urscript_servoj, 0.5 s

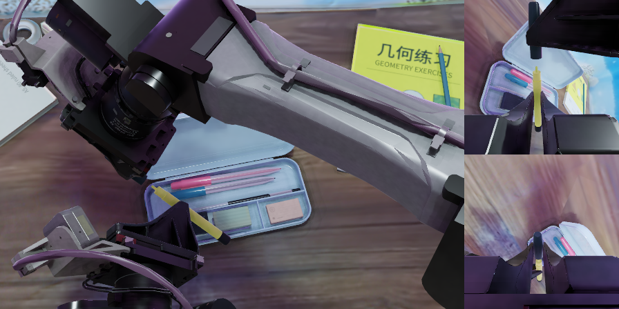R joints 54 120 107 -54 -13 -5, 249 86 117, 5 45 -89, 89 -43 -16, 13. L joints -80 92 34 3 -73 -109, 204 32 82, 97 0 -24, 20 -58 79, 8. Camera 1 11 699, 41 -7 -91, -4 -100 6
servoj([0.9353, 2.0897, 1.8699, -0.9391, -0.2202, -0.0956]) # right
rq_move(218) # right
servoj([-1.4008, 1.6088, 0.5962, 0.0527, -1.2722, -1.8988]) # left
rq_move(230) # left

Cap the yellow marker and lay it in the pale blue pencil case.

servoj([0.9309, 2.0728, 1.8297, -0.9168, -0.2287, -0.0963]) # right
rq_move(255) # right
servoj([-1.3859, 1.5925, 0.5843, 0.0659, -1.2610, -1.8821]) # left
rq_move(255) # left
